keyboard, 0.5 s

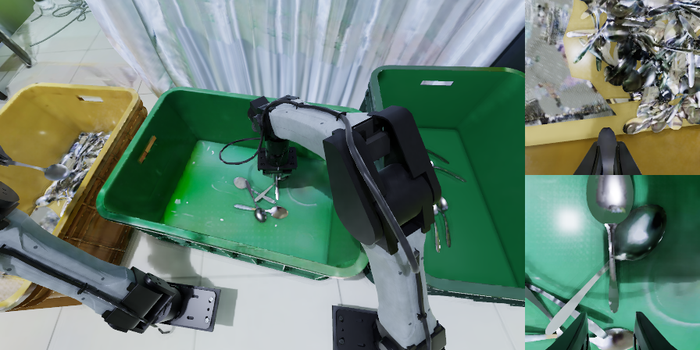R 8 559 302, -2 100 0, 100 2 0, 30. L -599 365 250, -16 98 12, 22 -8 97, 10. Camera 653, -5 88 47, 100 6 0

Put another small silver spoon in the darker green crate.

R> f50 s22 q1 L> a25 f129 s40 k3 q1 l3 x10
